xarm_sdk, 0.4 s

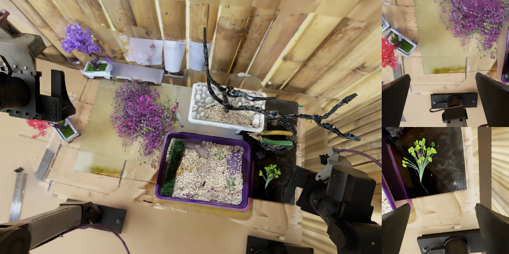R 194 -306 139, 44 -6 -90, -15 -99 -1, 87. L 271 351 320, 50 -1 -87, 0 -100 1, 87. Camera 150 1 763, 28 6 -96, 18 -98 -1
right.set_servo_cartesian([193.7, -305.9, 139.3, -179.6, -26.3, -8.6])
right.set_gripper_position(850)
left.set_servo_cartesian([270.8, 350.7, 319.7, 179.1, -29.7, 0.3])
left.set_gripper_position(850)

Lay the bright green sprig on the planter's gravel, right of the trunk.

right.set_servo_cartesian([201.7, -281.6, 93.1, -180.1, -27.0, -13.1])
